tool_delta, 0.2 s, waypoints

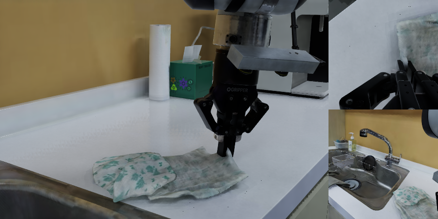R 105 236 685, -10 99 -4, -94 -11 -33, 9. Camera 281, 0 24 97, 100 0 0

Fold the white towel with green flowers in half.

R472492443513502501491
